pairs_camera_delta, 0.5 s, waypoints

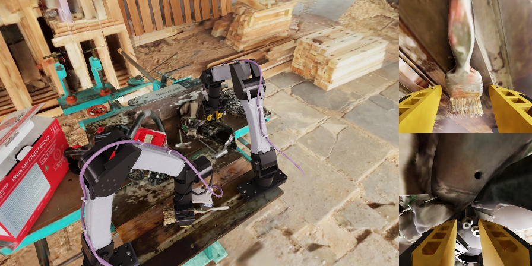R 66 -76 1293, -1 72 69, 96 -20 22, 31. L -53 276 934, -1 76 65, 15 65 -75, 74. Camera 837, 0 -75 -66

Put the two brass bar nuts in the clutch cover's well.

R: position x=+0 y=+0 z=+0 grip=-31 | L: position x=+3 y=-6 z=-2 rotation rx=+0.6 ry=+0.5 rz=-0.6 grip=-62
